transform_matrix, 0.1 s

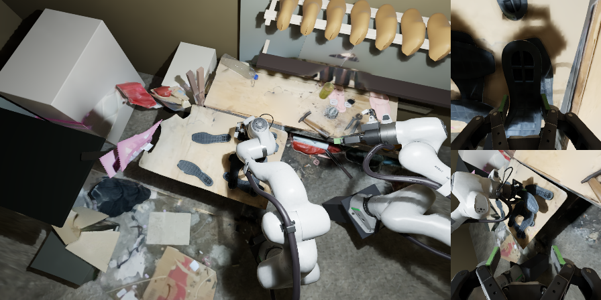R 401 -155 392, 36 60 -72, -1 -77 -64, 86. L 625 113 96, 6 -8 -99, 78 -62 10, 55. Camera 380 416 1349, 20 -10 -98, -43 -90 0
right matrix: 0.933 -0.013 0.360 0.401 -0.241 -0.766 0.596 -0.155 0.268 -0.643 -0.717 0.392; gripper: 0.086
left matrix: 0.624 0.779 0.060 0.625 0.781 -0.619 -0.083 0.113 -0.028 0.098 -0.995 0.096; gripper: 0.055

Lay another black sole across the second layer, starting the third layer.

right matrix: 0.933 -0.013 0.360 0.400 -0.241 -0.765 0.597 -0.155 0.268 -0.643 -0.717 0.392; gripper: 0.085
left matrix: 0.619 0.783 0.061 0.598 0.785 -0.616 -0.071 0.134 -0.018 0.092 -0.996 0.116; gripper: 0.015
